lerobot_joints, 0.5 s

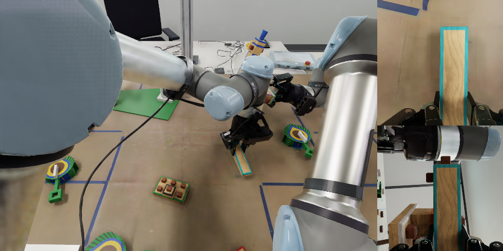R joints 66 -32 65 -4 -44 69, 574 -274 193, -25 91 33, 9 -32 94, 32. L joints -134 -126 -87 -57 91 124, 411 -186 45, 1 0 -100, -22 97 0, 32. Camera -67 -31 587, 74 2 -67, 2 -100 -1
{"right_j1.pos": 66.0, "right_j2.pos": -32.2, "right_j3.pos": 64.6, "right_j4.pos": -4.3, "right_j5.pos": -43.8, "right_j6.pos": 69.1, "right_grip.pos": 36, "left_j1.pos": -133.6, "left_j2.pos": -126.3, "left_j3.pos": -87.1, "left_j4.pos": -56.9, "left_j5.pos": 91.4, "left_j6.pos": 123.8, "left_grip.pos": 36}

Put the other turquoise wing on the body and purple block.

{"right_j1.pos": 66.0, "right_j2.pos": -32.1, "right_j3.pos": 64.7, "right_j4.pos": -4.5, "right_j5.pos": -43.8, "right_j6.pos": 69.2, "right_grip.pos": 0, "left_j1.pos": -128.6, "left_j2.pos": -122.3, "left_j3.pos": -94.3, "left_j4.pos": -43.2, "left_j5.pos": 81.3, "left_j6.pos": 124.4, "left_grip.pos": 0}
